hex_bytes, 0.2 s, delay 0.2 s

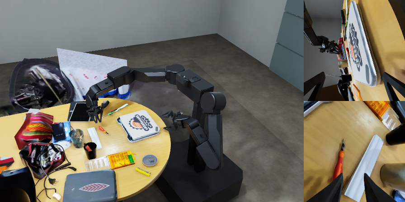R -364 1189 1496, 29 74 -60, -52 -40 -75, 35. L 78 1197 1497, -91 28 32, 26 96 -9, 98. Base. Camera 1272, 0 56 83, 100 0 0

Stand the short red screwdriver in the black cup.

7EA7C280583783D890A40800800800800800800001800800800
